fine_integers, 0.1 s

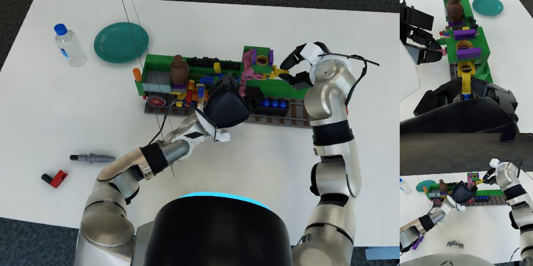R 428 -122 174, 11 68 -73, 99 -14 2, 13, tips -14 70 130, -14 91 128, -51 38 63. L 382 -34 152, 87 -23 -45, 5 -84 54, 12, tips 3 70 124, 4 89 130, 43 37 57. Camera -4 10 699, 44 6 -90, 14 -99 0
42812,-12247,17408,-19123,-16836,-7839,1339,-1425,7003,13015,-1410,9141,12807,-5071,3829,6288,38160,-3355,15209,22976,4474,13040,1229,252,6977,12422,366,8909,12970,4273,3703,5727

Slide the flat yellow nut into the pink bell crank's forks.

42647,-12163,17404,-19131,-16858,-7896,0,-1426,6998,13015,-1413,9153,12811,-5071,3829,6286,38151,-3365,15211,22979,4462,13021,0,252,6989,12416,382,8972,12998,4273,3704,5721
